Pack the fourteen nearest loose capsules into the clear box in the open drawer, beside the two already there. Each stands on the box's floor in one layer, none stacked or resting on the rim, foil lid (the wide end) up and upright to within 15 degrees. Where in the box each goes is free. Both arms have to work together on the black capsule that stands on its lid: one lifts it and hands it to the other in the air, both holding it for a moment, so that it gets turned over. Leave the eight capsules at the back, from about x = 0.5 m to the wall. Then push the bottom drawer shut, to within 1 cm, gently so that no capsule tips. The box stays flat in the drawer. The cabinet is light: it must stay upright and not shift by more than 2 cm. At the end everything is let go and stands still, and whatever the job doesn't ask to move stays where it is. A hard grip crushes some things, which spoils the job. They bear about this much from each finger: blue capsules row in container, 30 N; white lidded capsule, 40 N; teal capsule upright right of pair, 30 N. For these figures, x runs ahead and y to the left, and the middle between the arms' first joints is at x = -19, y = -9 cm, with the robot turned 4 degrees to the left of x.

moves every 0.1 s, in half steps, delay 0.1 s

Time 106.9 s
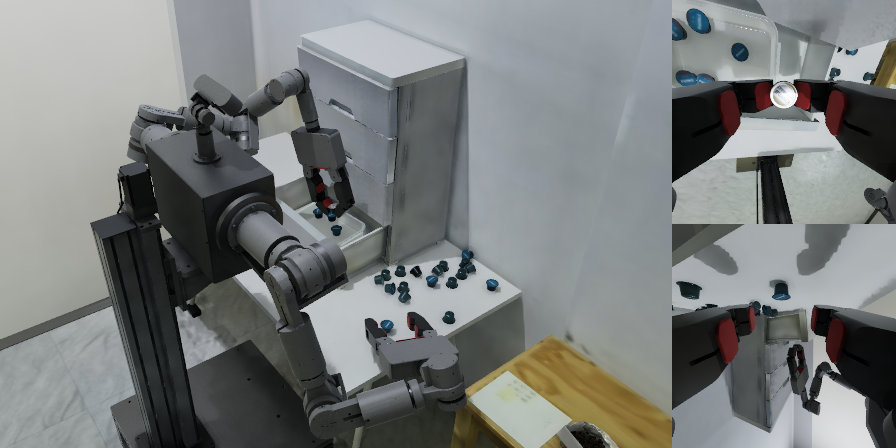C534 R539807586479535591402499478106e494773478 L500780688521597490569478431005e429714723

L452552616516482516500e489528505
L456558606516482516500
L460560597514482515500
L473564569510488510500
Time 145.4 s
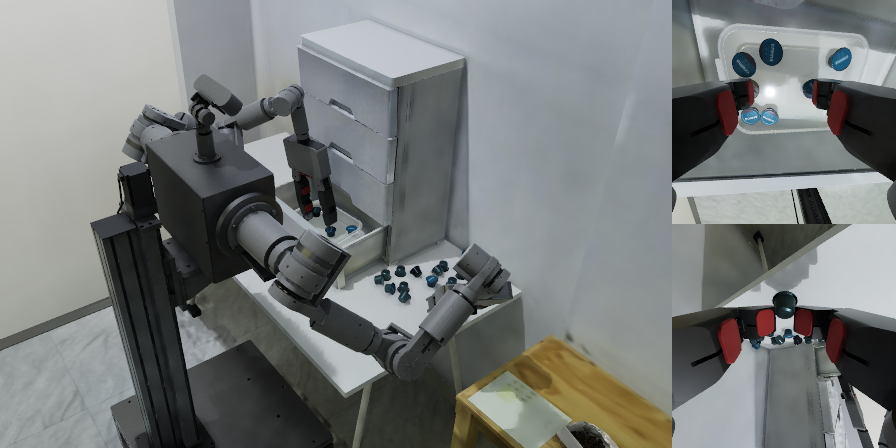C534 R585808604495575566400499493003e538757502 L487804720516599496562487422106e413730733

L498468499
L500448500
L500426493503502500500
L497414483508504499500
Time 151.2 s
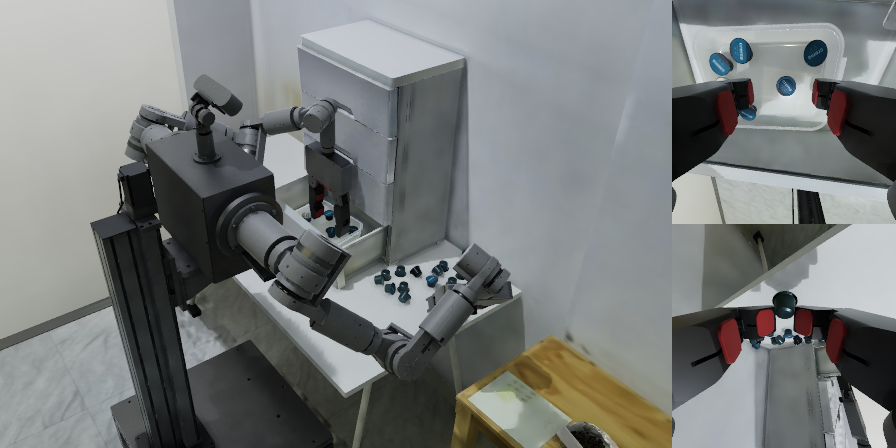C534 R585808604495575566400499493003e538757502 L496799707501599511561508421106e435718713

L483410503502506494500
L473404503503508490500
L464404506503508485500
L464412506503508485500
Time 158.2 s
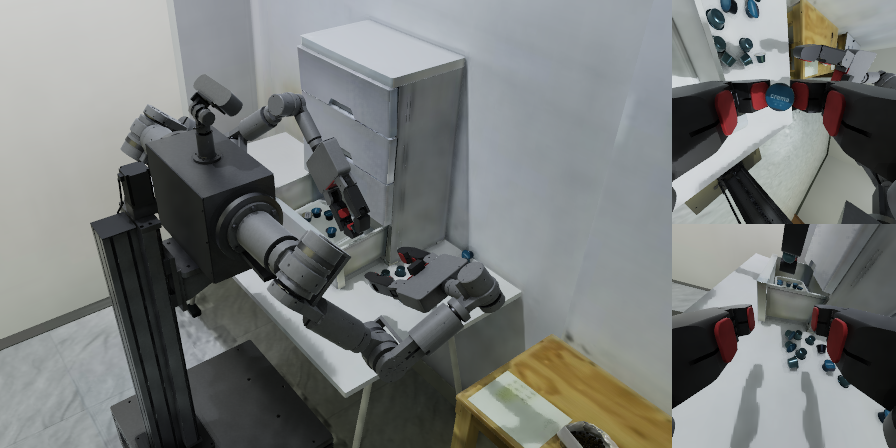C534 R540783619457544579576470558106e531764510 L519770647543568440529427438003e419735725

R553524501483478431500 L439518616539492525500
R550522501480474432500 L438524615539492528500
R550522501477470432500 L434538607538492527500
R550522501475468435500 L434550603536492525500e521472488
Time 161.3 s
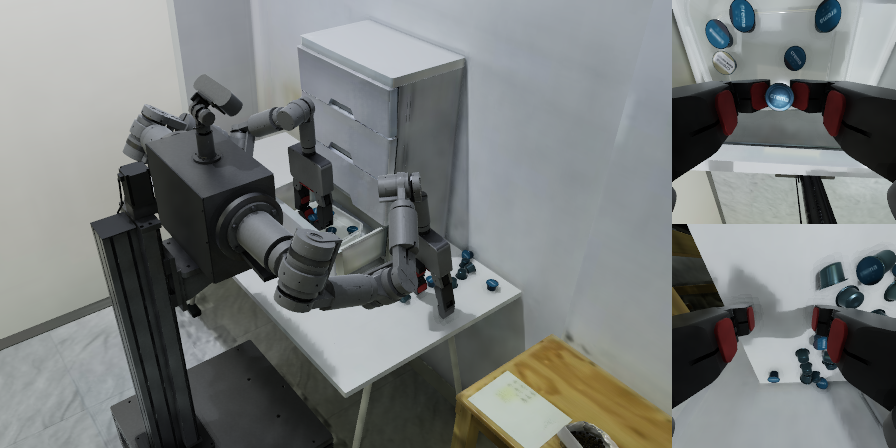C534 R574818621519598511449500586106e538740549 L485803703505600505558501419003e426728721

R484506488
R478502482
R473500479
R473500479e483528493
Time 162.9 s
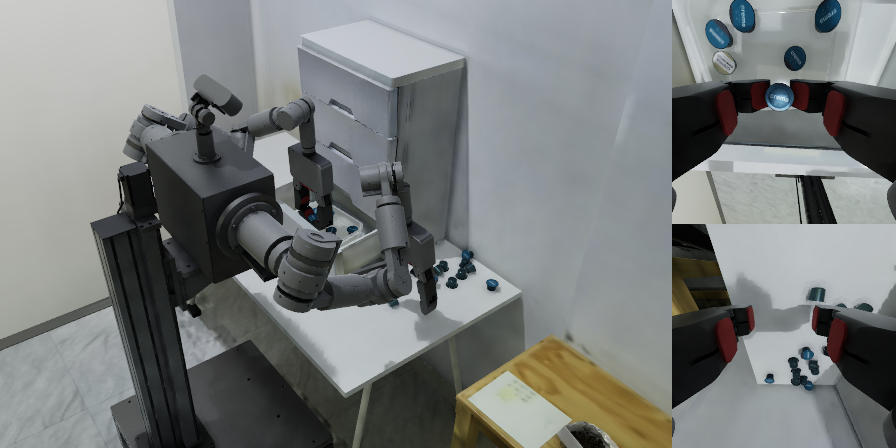C534 R557805614514599508441501581106e535740553 L485803703505600505558501419003e426728721

R430492551484456518500
R447510541490466515500
R471520521494482508500
R489520509498494503500
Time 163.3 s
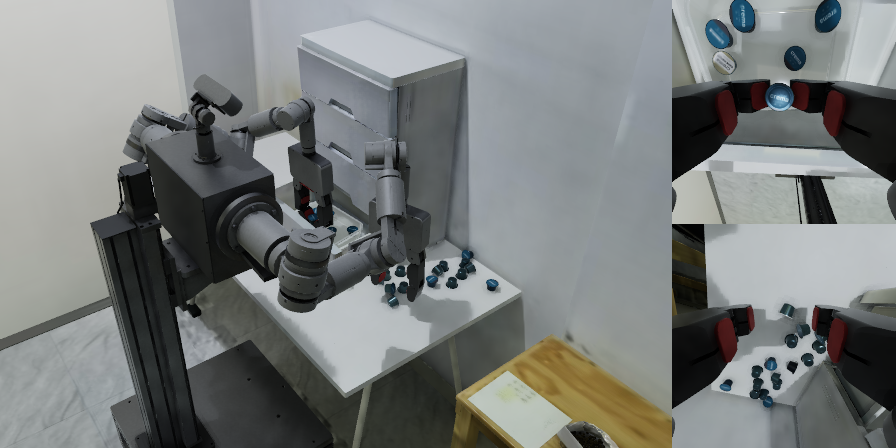C534 R544805623500600500420500560106e532728565 L485803703505600505558501419003e426728721

R499512502
hold
hold
hold
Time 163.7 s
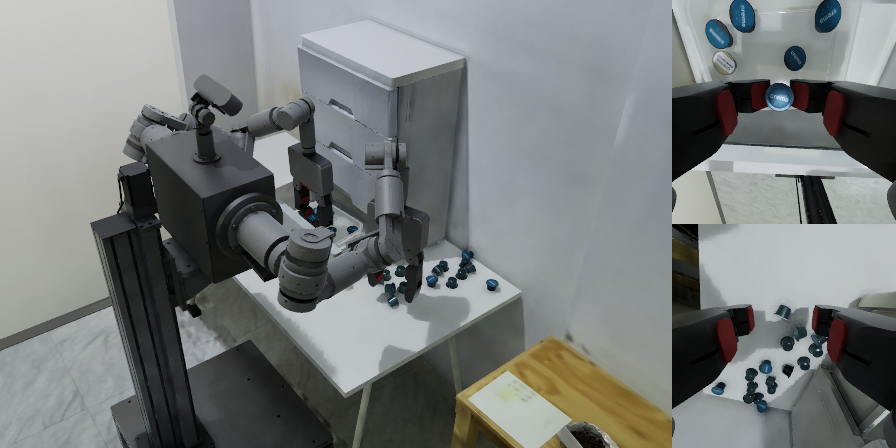C534 R544806623500600500420500560106e531729565 L485803703505600505558501419003e426728721

R502502501504500498500 L500504500500498500507
R503504502506500495500 L503510500
R503516502510502493500 L504520501498494499500
R505524506511502491500 L504528501498490499500
R506534502507502493500 L504532501500492500500e497530483
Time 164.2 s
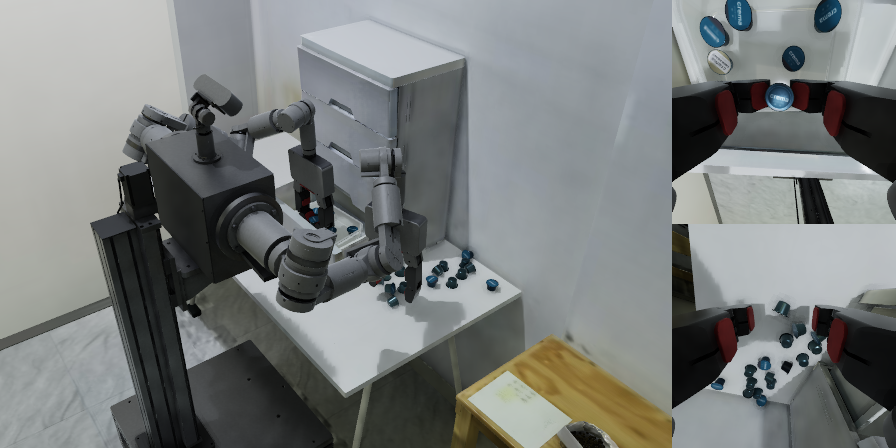C534 R545809624504600506420500560106e531734562 L486807702506600504561500421003e426730721

R503538502505500496500e504528473 L504534501500494500500e498530482
R500538503e506520477 L502532501
R500536500 L502526501
R500528500500500500495 L502516501
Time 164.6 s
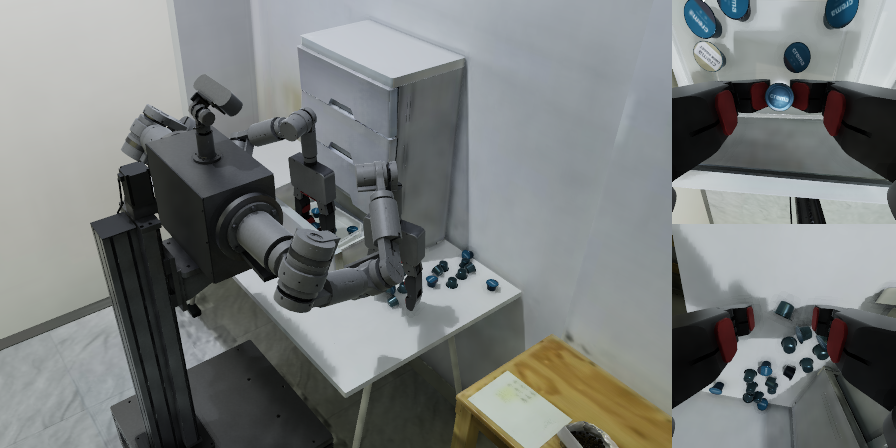C534 R546817624506600508420500560106e531740558 L486813702506600505563500423003e425735719

R500522500500500500495 L500510500
R499512502500500500495 L511504505500502500500
R499506502500500500495 L520500509500504500500e512494486
R500502500502500501495 L531498515500506500500e518488486
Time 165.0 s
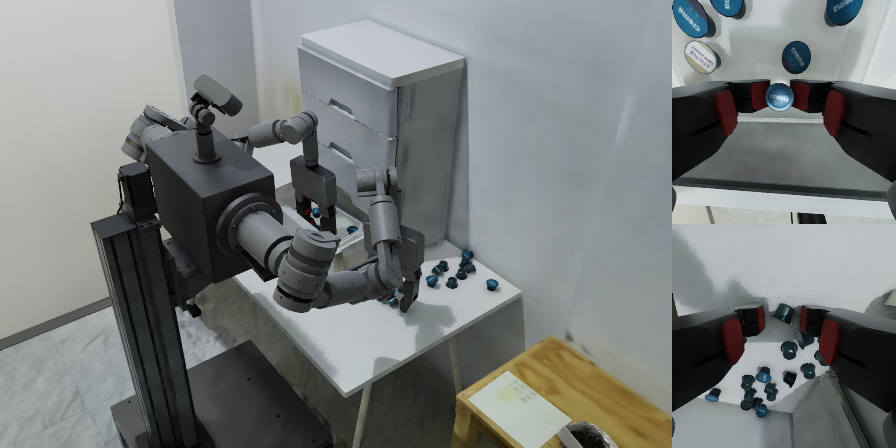C534 R546820624506600507421500561096e531741557 L488815705505600505563501422003e425734718

R500502500503500500495 L537498514500508500500
R500502500501500498495 L542496517500508500500
R499502502500500500495e508494496 L545494520502508501500
R499500502500500500495e511494495 L540494516506506495500
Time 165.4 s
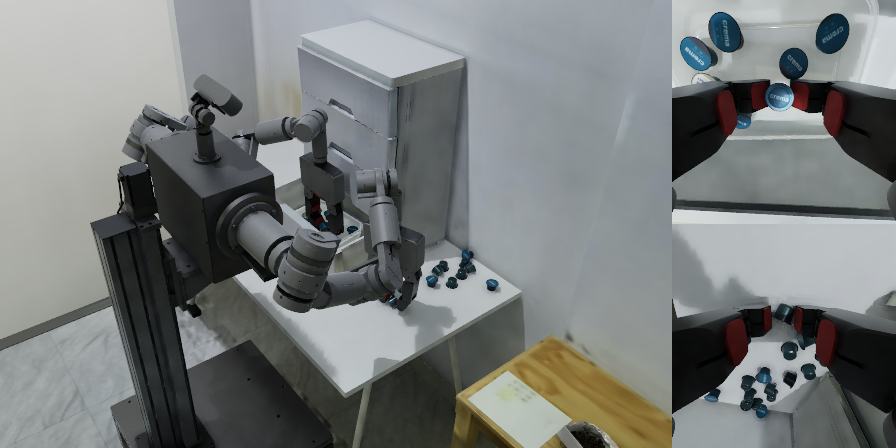C534 R545820625506600508420500560061e531742556 L496814708504600505558502418003e428731717

R500500500500500500495 L535494513511506488500
R500500500500500500495 L522498511510504490500
R500500500501500498495 L514500508507502490500
R500502500501500498495 L497500510502498497500
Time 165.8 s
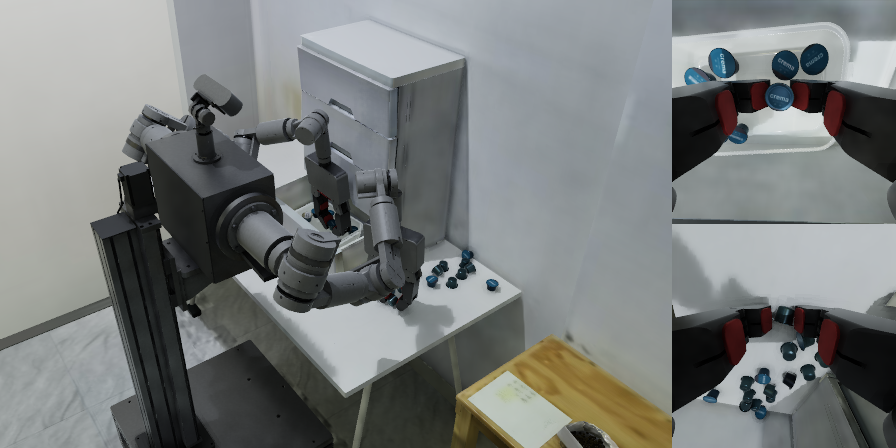C534 R546820625506599508420500560027e532741556 L502813709513599511555502416003e429731717

R500504500500500500495 L483502517499494502500
R500506500500500500495 L475502521496490502500
R500506500500500500495 L470502525495488504500
R500506500500500500495 L473500520495492504514
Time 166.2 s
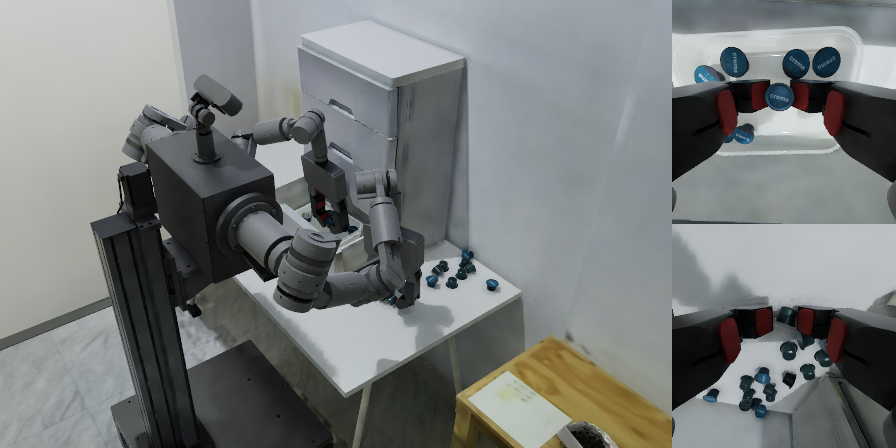C534 R546821625506599508420500560019e532741556 L497813713511599510560501420003e426732719

R499506502500500500495 L481500516496494502506e492508504
R499506502500500500495 L490500507499498502504e497506498
L496500502500500500495
L500498500500500500521
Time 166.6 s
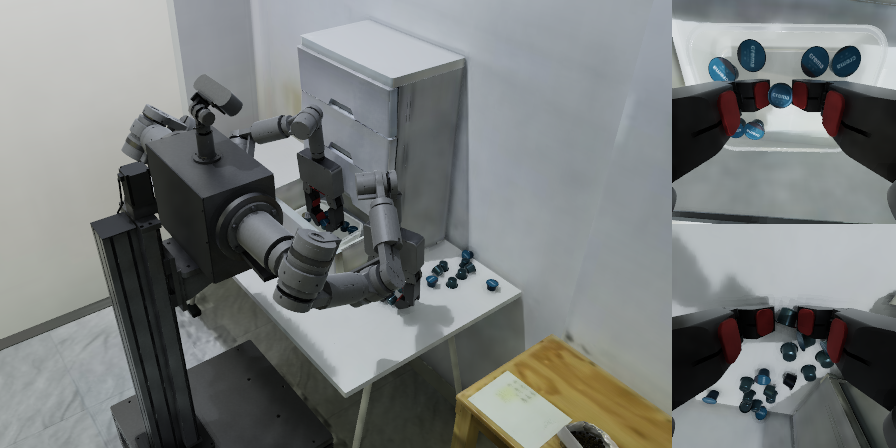C534 R546822625506599508421500561011e532741556 L494813716509599509562501422009e425733720

L499498502500500500519
R498496499 L501498498500500500509
R498488499500500500507 L500498500500500500517
R500472497e512484501 L500494500500500500516
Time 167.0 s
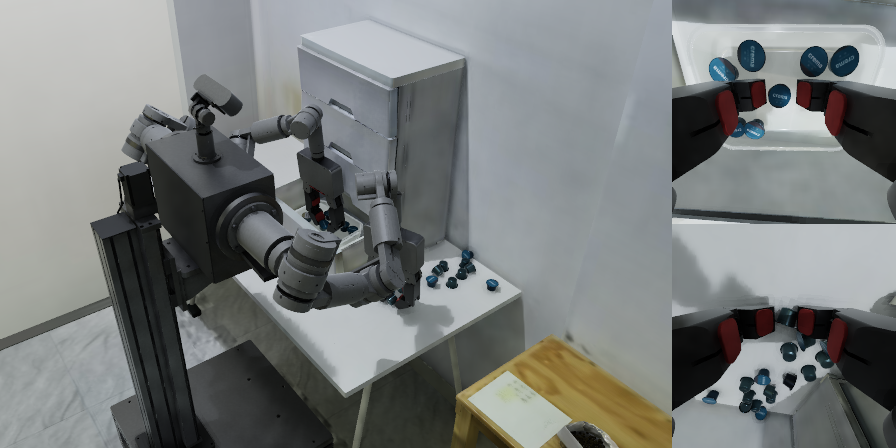C534 R546821625506600508421500561011e532740556 L494813716509599508562501422033e425733720

R500460497 L500494500500500500520
R500454500 L498482499500500500505
R498454499 L497470498500500500508
R498466499 L496450495500500500508
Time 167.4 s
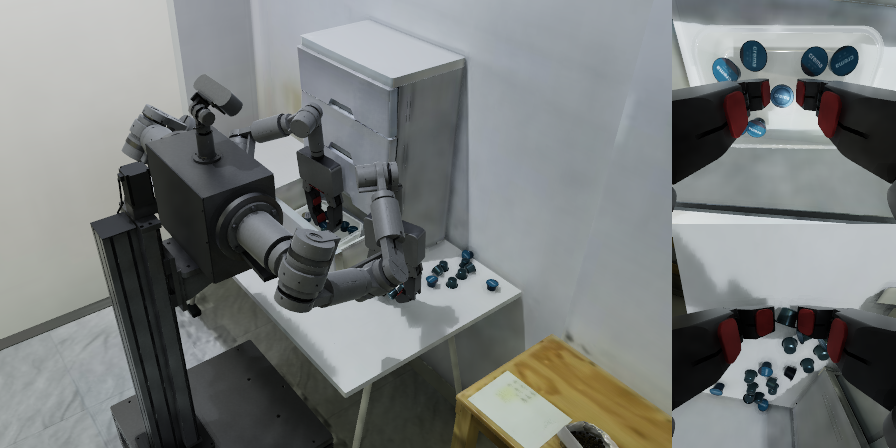C534 R546813624506600508421500561011e534737557 L494810716509599509562501422059e426731720

R498480499 L495436494
R500492500 L492416494
L490404493500500500517
L488396489502504497505
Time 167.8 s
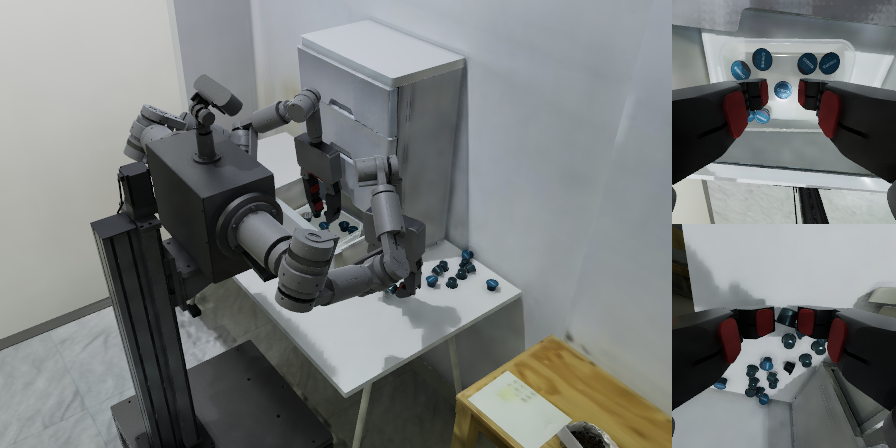C534 R546810624506600508420500561011e534735558 L492794715509599508562501422046e429723720

L483394486505506493517
L478404482506508492526
L475414480507510493533
L477434484507510493523e497458515
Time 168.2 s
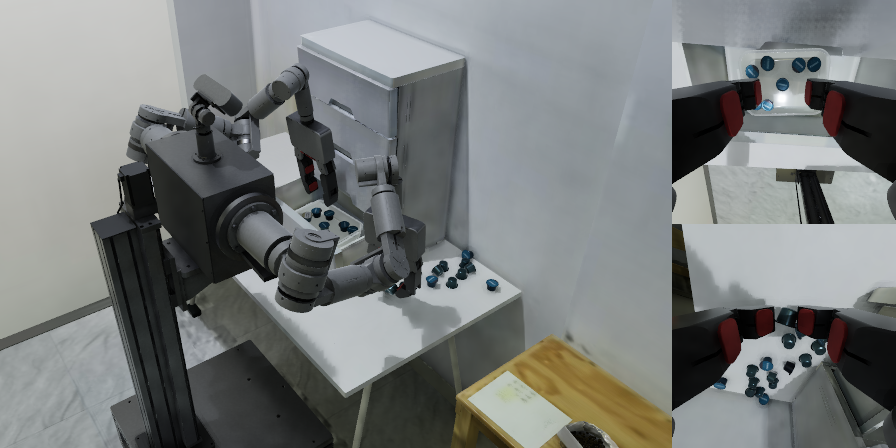C534 R546810624506600508420500561011e534735558 L488774711514598512558501418094e431715721

L482452487505508493515e491460523
L487474494502506497506
L495486497
L498494499
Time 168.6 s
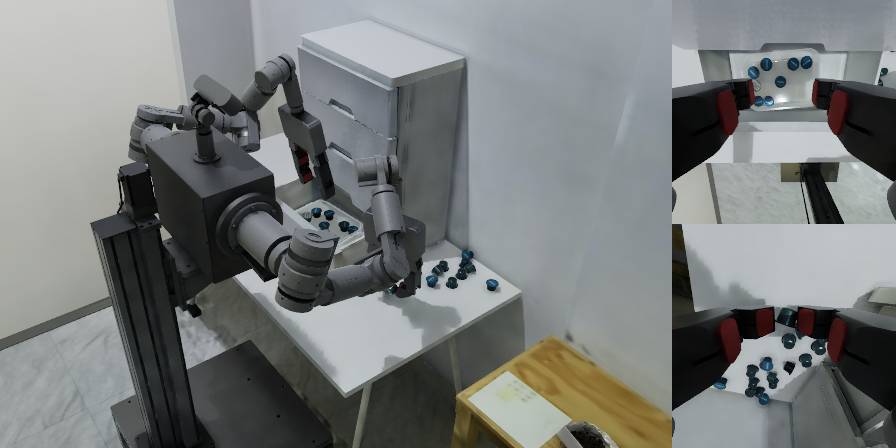C534 R546810624506600508420500561011e534735558 L486767708518598513554501416106e431709722

Le494490508
Le494492508
hold
hold
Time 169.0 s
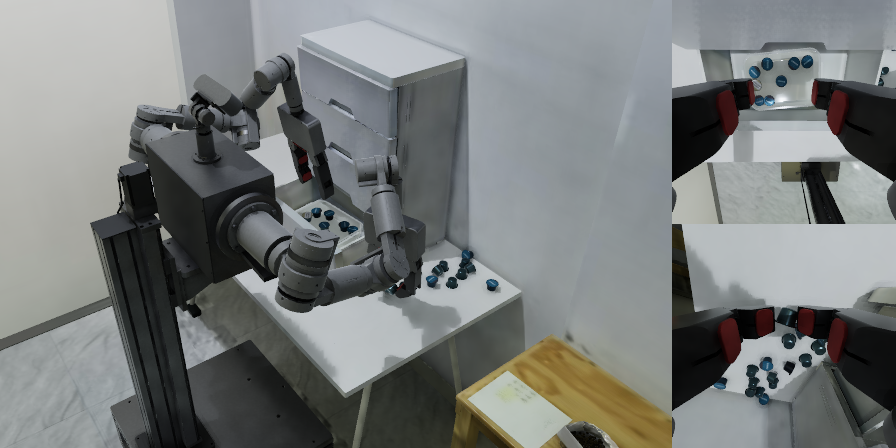C534 R546810624506600508420500561011e534735558 L486767708518598513554501416106e430709723

hold
R498490499502494501500 L508502486497500498500
R498480499504490501500 L514504473493502495500
R490458500516466502500 L533506440486504492500
R484440498523444502500 L547508413478506489500
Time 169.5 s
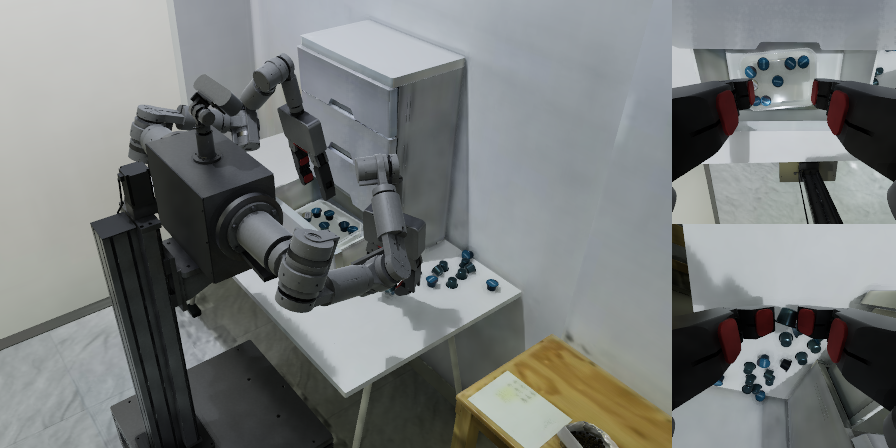C534 R544805625504599514414496551011e537736554 L489768703521597508553496415106e430710722

R479428495533424499500 L558510394472508488500e499526494
R476424493540414496500 L563514388469510485500e497536493
R474424491546412491500e523540413 L563510383469510485500
R473422493550412484500e512542418 L561508384470508486500
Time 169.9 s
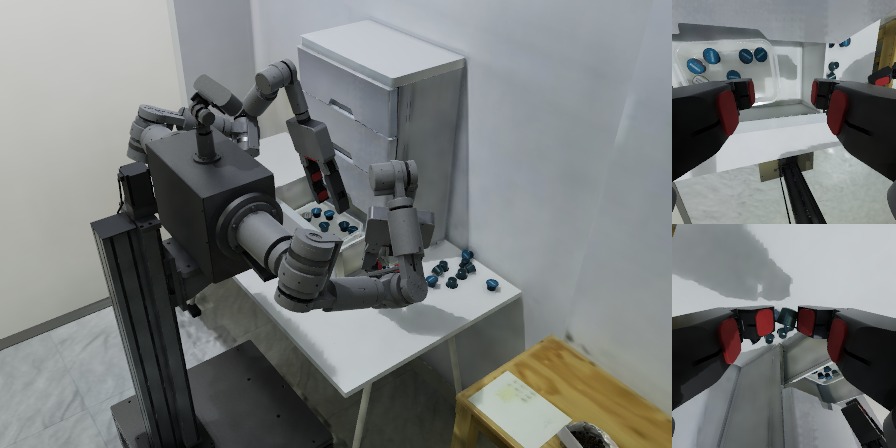C534 R540789624491592539401494491011e544741538 L502771680530594486546473416106e431717720

R474436499548422480500 L559494380472508485500
R475446504547432479500 L556484380472510485500
R477480515533454484500 L552478382472510488500
R480508525520474489500 L551476384472508488500
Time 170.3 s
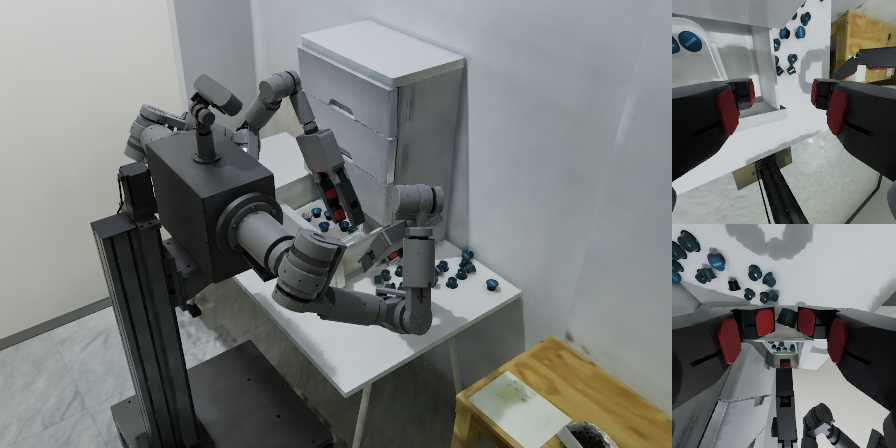C534 R535779625478578559417518446011e543748526 L514768655538586465536451421106e432724715

R485520524509488494500 L545490402478506489500e501518488
R492520519 L541504419486504492500e497512498
R496512509 L526512450492502497500
R498504503 L515516476
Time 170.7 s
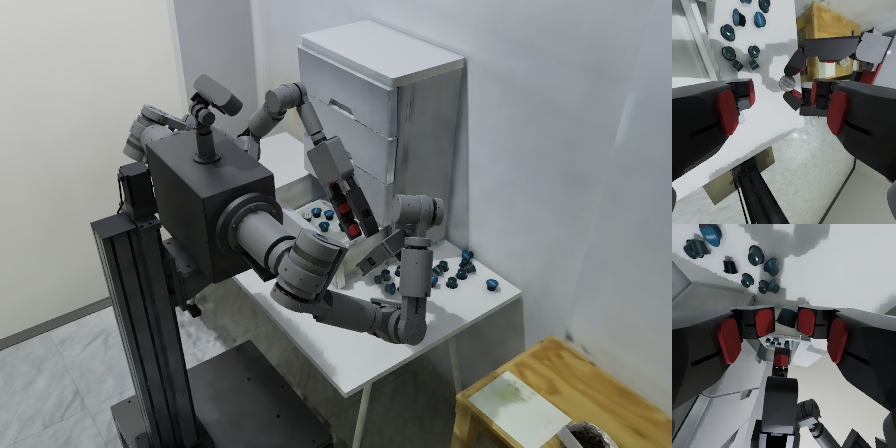C534 R532783629477576560420521443011e541752523 L522767638542578454530440426106e433728712

R500500500 L507510490
L502502497e497494510
Le495494514
hold
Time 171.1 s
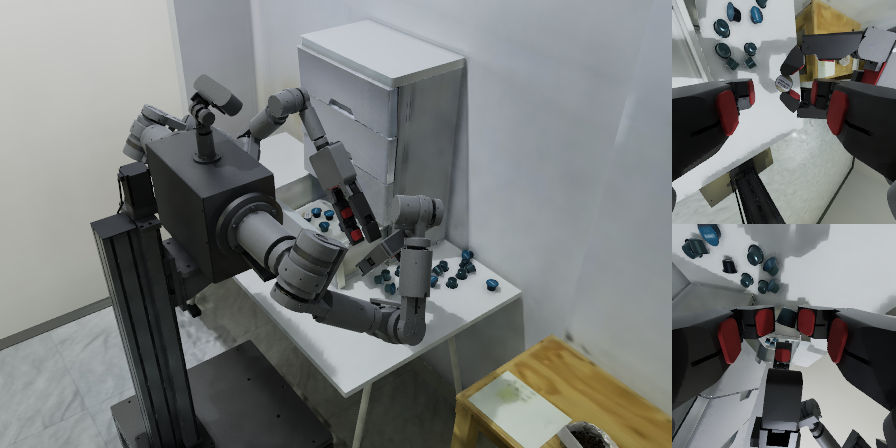C534 R532783629477576560420521443011e541753524 L523768636542578453530440426106e433728711

hold
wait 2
L505506496
L507510493
L516524487
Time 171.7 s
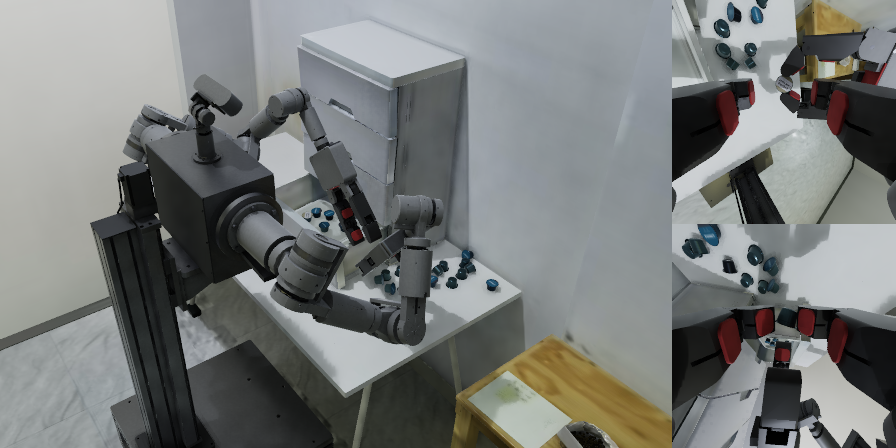C534 R532783629477576560420521443011e541753524 L524770637542578454531440426106e433728711

L526534481e499500502
L527540475500500500495e500500503
L527540475498500499495
L521536481500500500493
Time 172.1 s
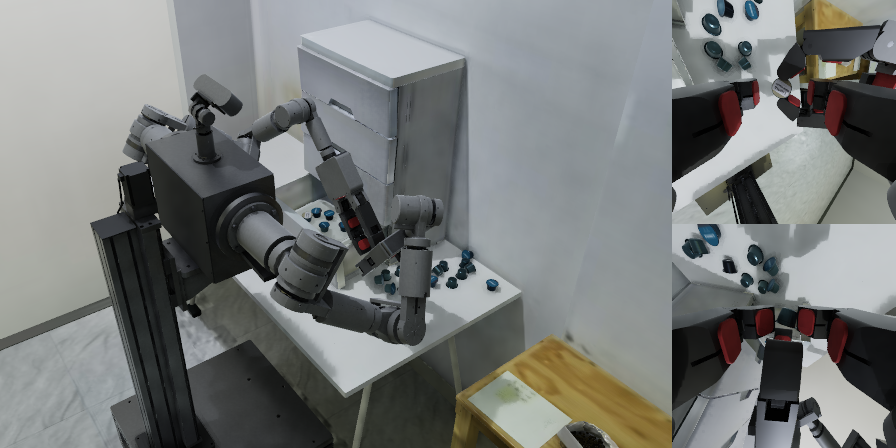C534 R532783629477576561420521443011e541753524 L529777632542578453531439427103e433729710

L517530483500500500493
L512518486501500498493
L507510490500500500493
L502508497500500500493e500494507
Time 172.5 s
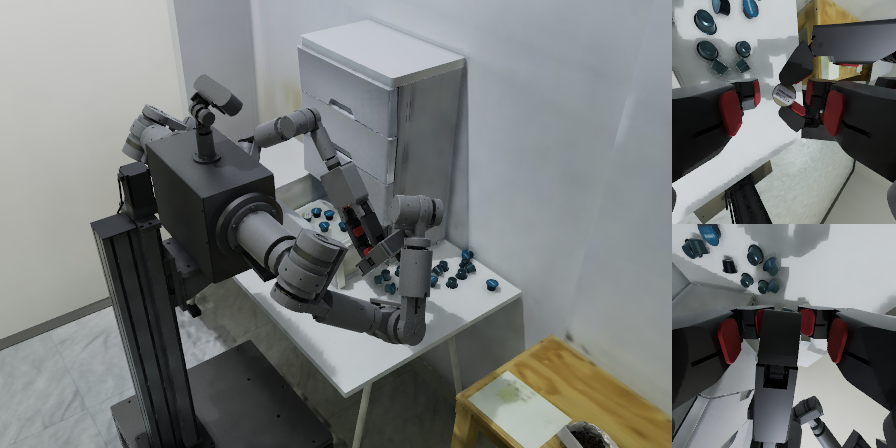C534 R532783629477576561421521443011e541753524 L532781629542578454530440426079e433731709

L501506498500500500493e499494509
L501504498500500500493
L503502500500500500493
L501502498500500500493
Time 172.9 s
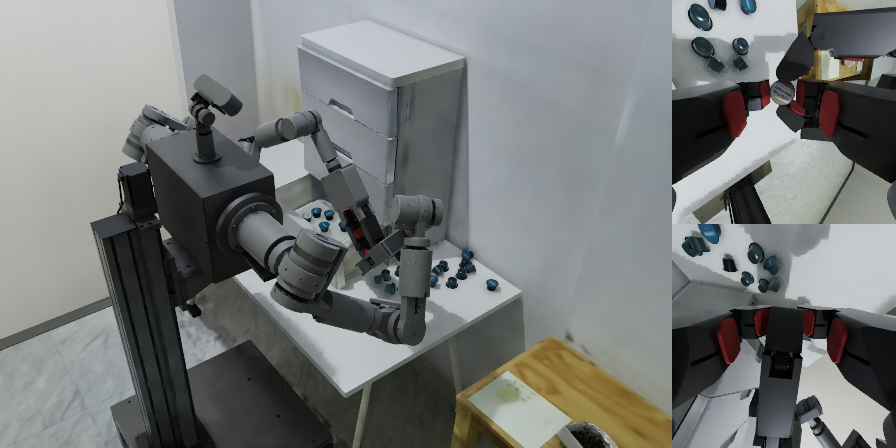C534 R532783629477576561421521443010e541753524 L532783629542578453531440426065e434730709

L502504497500500500493
L502504497500500500493
L501504498500500500493
L501504498500500500493
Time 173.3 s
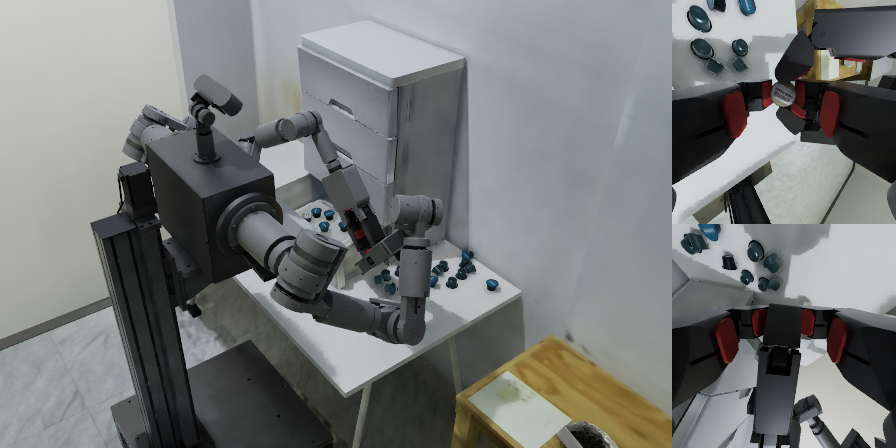C534 R531782630476575561421522443008e541753524 L532783628542578453530439426028e434730708

L502502501500500500493
L502500501500500500493
L500502500500500500495
L499502502500500500496
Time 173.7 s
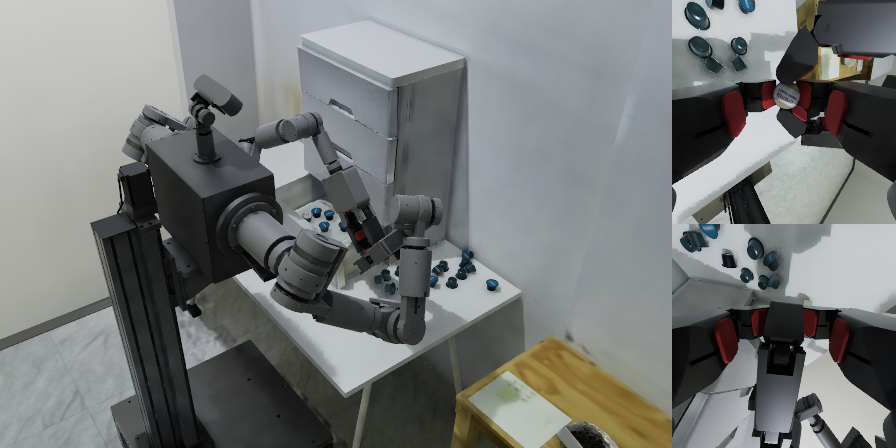C534 R531781630476575562421522443006e541753524 L533783628542578453530439426014e434731708

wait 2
R503500500 L500500500500500500507
R504500498
R503498495500500500540
R502494494500500500540
R503494492500500500540
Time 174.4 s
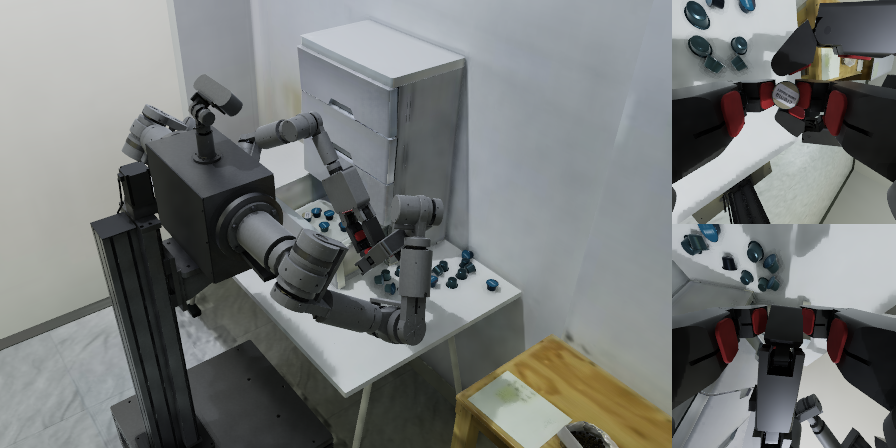C534 R532782629476576561420521443054e541752524 L533784628542578453530440426007e434731708

R503492495500500500540
R503492495500500500540 L494490505
R501492496500500500521 L490480510
R509486487495510504509 L478460528
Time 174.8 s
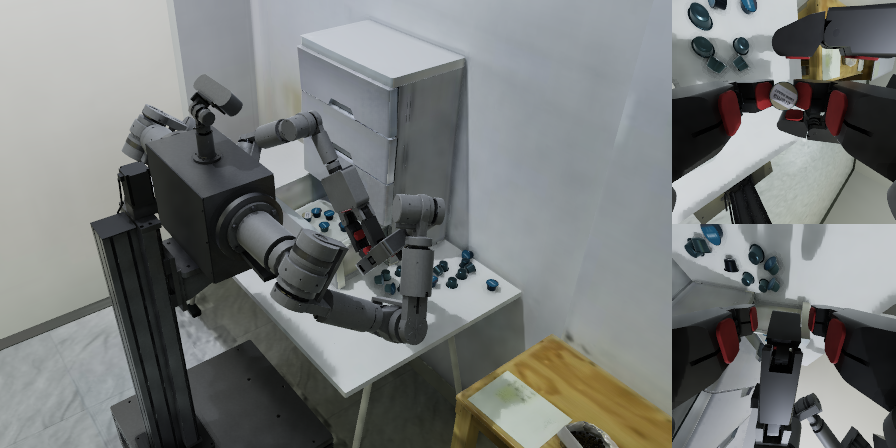C534 R532781627476576561421521443104e542751524 L531782629542578454530440426004e433729710

R518478481489522509500 L467442540
R527494492477546515500 L456448562505496506500
R533510506469566520500 L449458579509492511500
R533526519465582522500 L444480600514486518500
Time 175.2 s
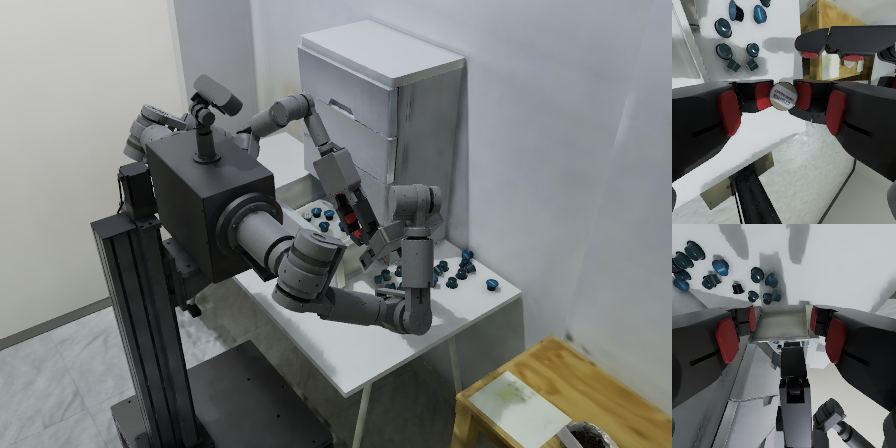C534 R538780625486583554405504469106e543746531 L523772641540581457535443425004e432723716

R537536524463594521500e475466605 L439496614518482520500
R536540525468598517500e461474607 L437508617519480521500
R534538529475600511500 L437514617520480524500
R535538527481602506500 L440528612521478525500e503486500
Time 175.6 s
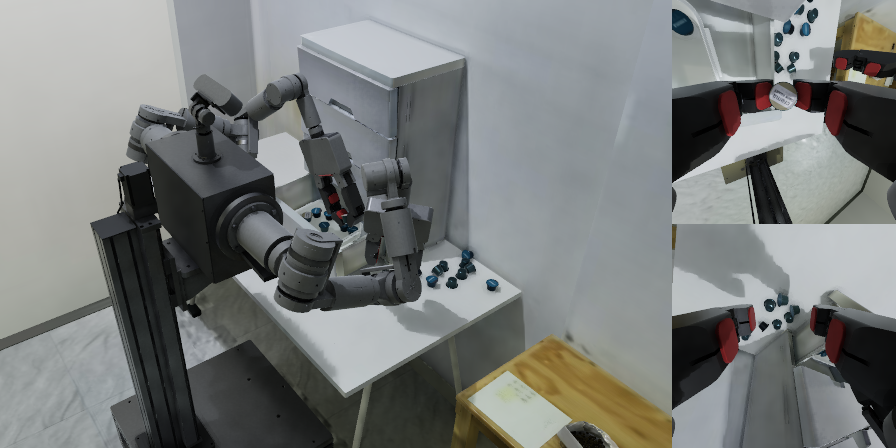C534 R545787630505592538405492531106e539740548 L511772661533590471550458425003e431715721

R535538527484604501500 L439544606521478525500e506504492
R535540527490600497500 L438560601521478525500
R533542526493594493500e444462568 L439568596521478525500
R527544521496570492500e460470545 L445574591521480522500
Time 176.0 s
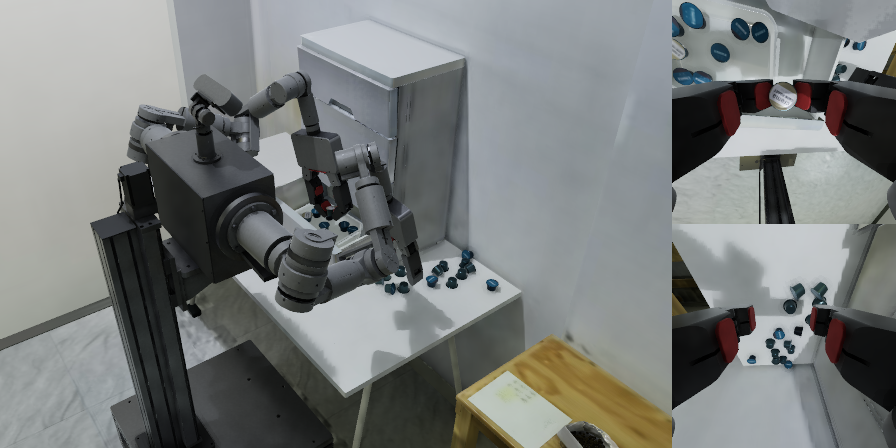C534 R552796634525596516453498588106e528735564 L499781683519598490567480429003e431714721

R520544517499550492500 L450576585519480521500e500542486
R510534510501524496500 L466576559514486515500e498556482
R505522506501508498500 L479574539509492509500
R500512503 L493554517
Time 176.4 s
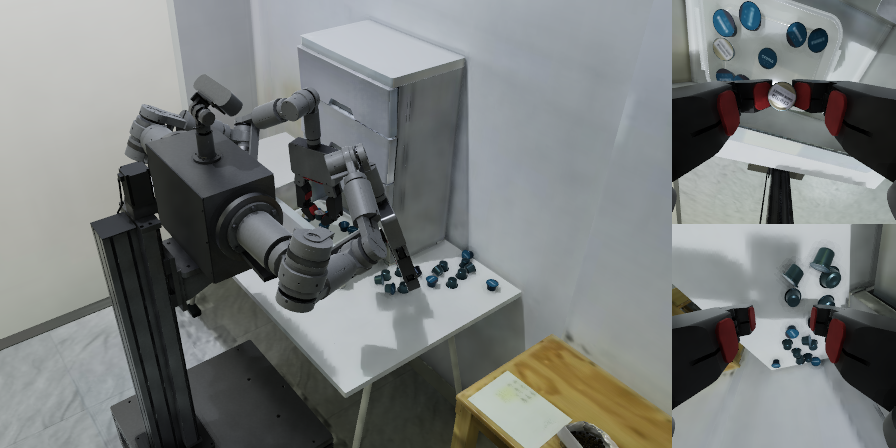C534 R556804637532594506482500598106e522731571 L489799699506600504577498437003e430722719

Re513492495 L500534507
Re515490496 L502516501e500520490
L500506500e503516490
hold
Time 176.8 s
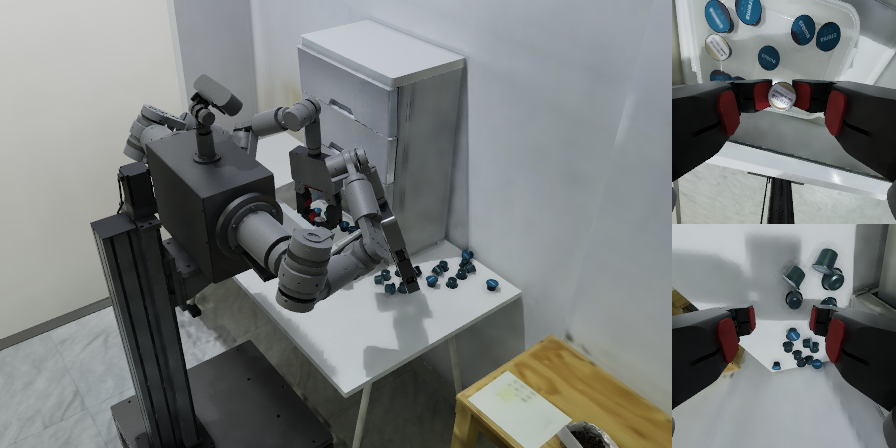C534 R556805636532594506482500598106e523731570 L489804701505600505578500438003e429726719

hold
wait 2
R502506501
R503512500
R503524500501502498500
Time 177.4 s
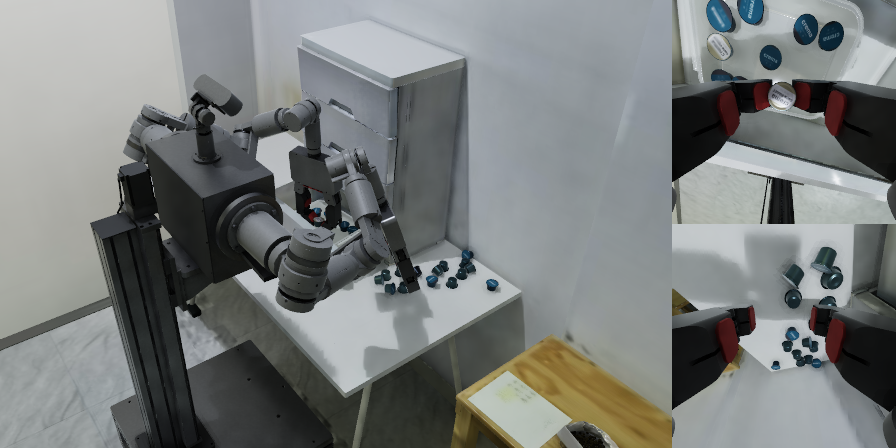C534 R556805637533594506482500598106e523732570 L489804701505600505578500438003e429726719

R504534501500504497500
R502540501e500510493
R502540501e505510489
R500536500
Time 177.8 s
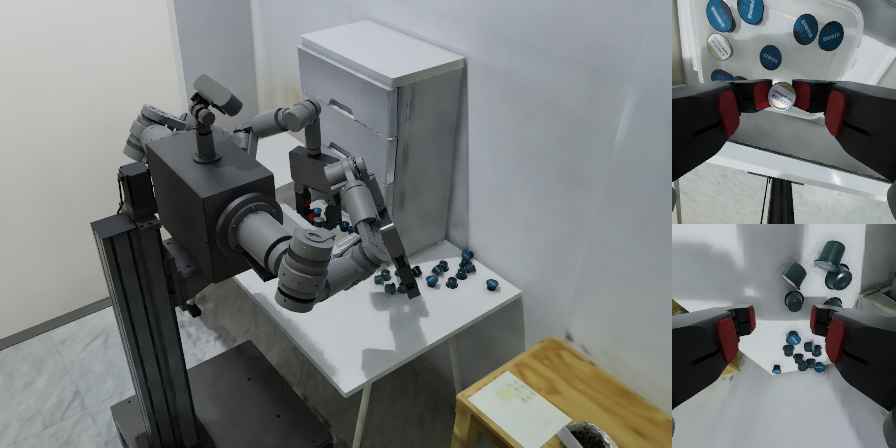C534 R557813637534594505484500599106e522734568 L489804701505600505578500438003e429726719

R500528500
R496518495
R493512490
R488506482
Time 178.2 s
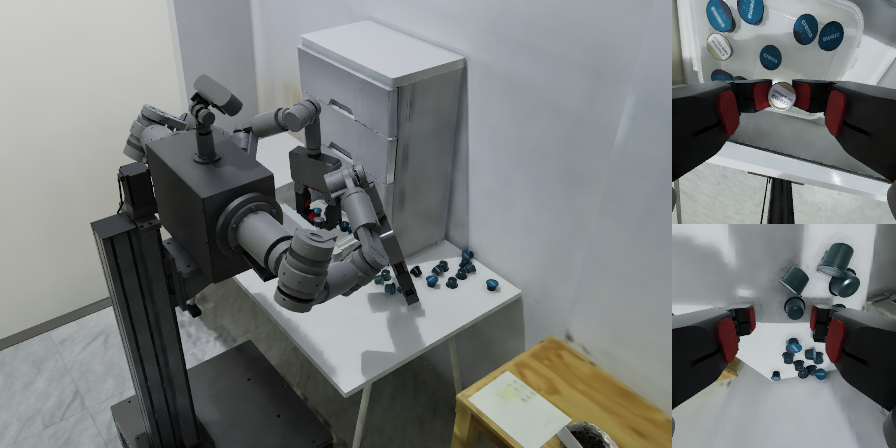C534 R556817637534594506483500599106e523737567 L489804701505600505578500438003e429726719

R485502477
R482500473e514512480
R479502471e514512480
R481502472
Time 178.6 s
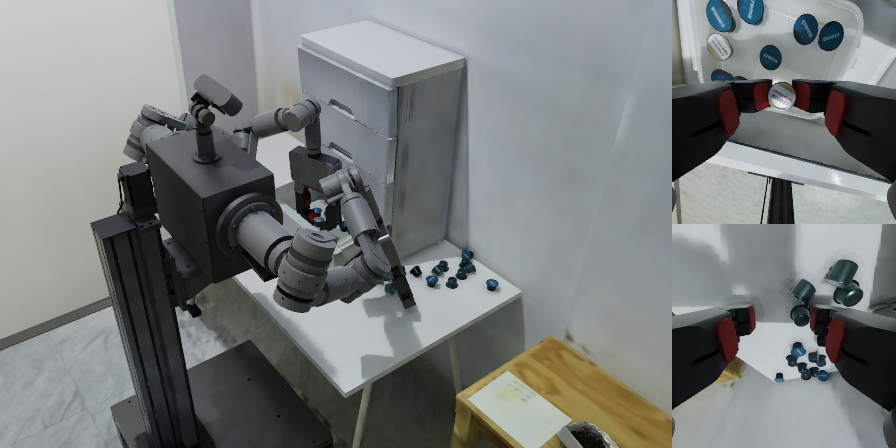C534 R553817633534594506484499599106e524739564 L489804701505600505578500438003e429726719

R483500476
R489488485
R494478491
R498458496
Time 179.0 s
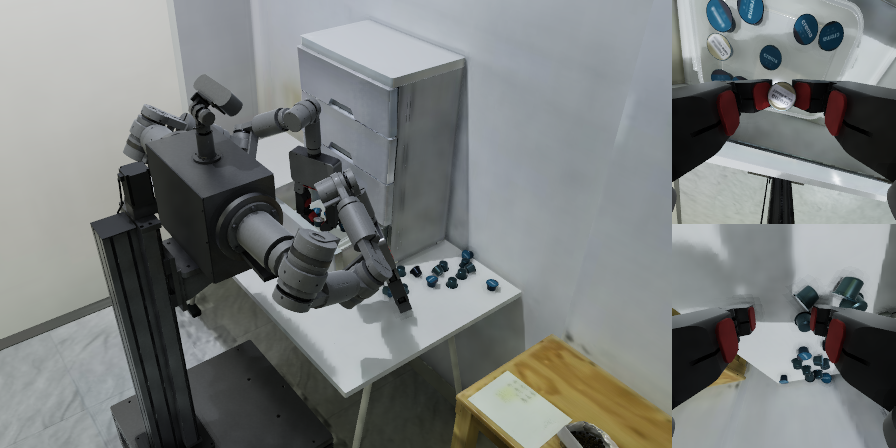C534 R550816628534594505484500599106e525740563 L489804701505600505578500438003e429726719

R502442501500498500500
R498442506494478501500
R494450505488460504500
R491468506479436505500
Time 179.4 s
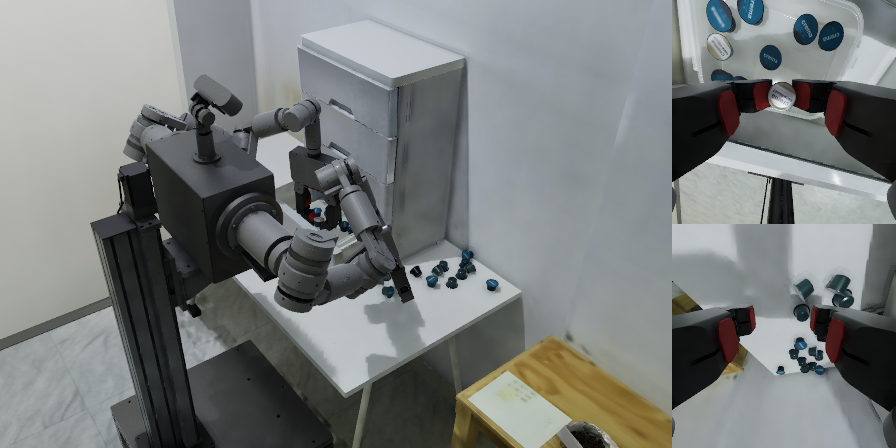C534 R549805629532595507469504595106e527734564 L489804701505600505578500438003e429726719

R489482509475416504500
R487492508475408504500
R487494511475404504500
R489496509477402505500
